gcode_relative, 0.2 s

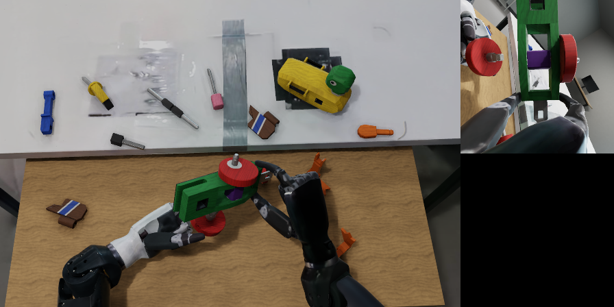R 444 -48 109, 54 82 -19, 55 -18 82, 51, tips 0 95 172, 1 163 187, -13 98 116, -31 103 119, -51 105 116. L 383 39 50, 6 -84 54, 90 -19 -40, 63, tips 35 80 177, 36 156 185, 37 94 119, 53 96 115, 70 102 111. Camera 126 -17 905, 42 2 -91, 4 -100 0

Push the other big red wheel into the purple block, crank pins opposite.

T1 G91 G1 X0.0 Y-0.3 Z0.1 A0.0 B0.0 C0.0 S1.6
T2 G91 G1 X-5.1 Y-10.5 Z4.3 A-6.3 B5.0 C0.6 S18.2
